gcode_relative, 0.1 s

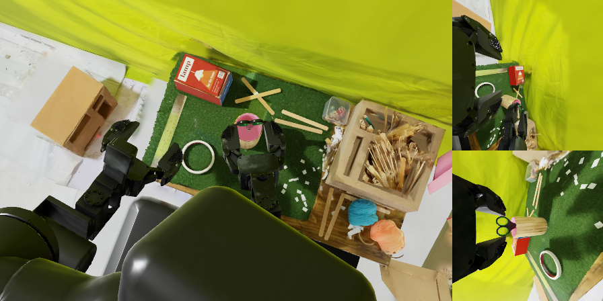R 353 60 139, 74 36 -57, -44 90 1, 58. L 265 233 195, 80 -11 -59, -15 -99 -1, 82. Camera 138 35 1212, 13 5 -99, 34 -94 0

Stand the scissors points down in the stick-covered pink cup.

T1 G91 G1 X0.0 Y0.2 Z-3.2 A0.0 B0.0 C0.0 S44.7
